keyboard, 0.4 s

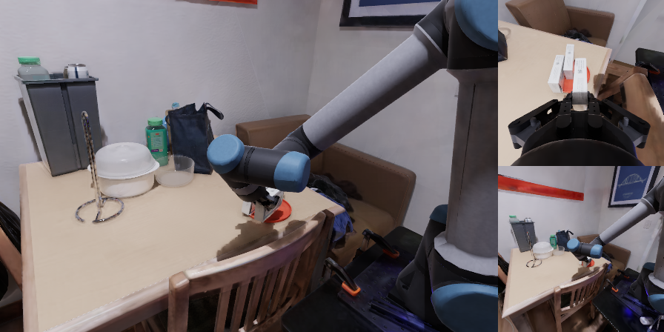R 64 424 684, 34 75 57, 86 0 -51, 26. Camera 526, 2 41 91, 100 -6 0

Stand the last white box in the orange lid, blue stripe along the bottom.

> d25 f23 w40 q1 x1
